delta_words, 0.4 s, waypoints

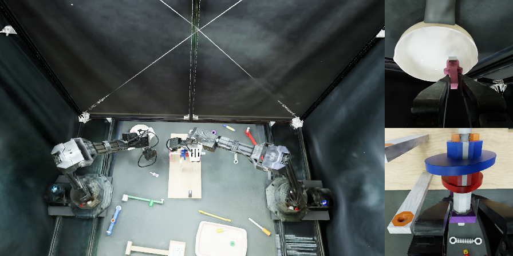R 43 1153 418, 0 100 -1, 0 1 100, 22. L -263 1181 524, -34 82 46, -82 -2 -58, 9. Camera 1249, 2 90 43, 100 -2 0

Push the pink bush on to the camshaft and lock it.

R right 0 tipaway 0 close 22 L right 5 up 16 away 2 tipright 2 close 9
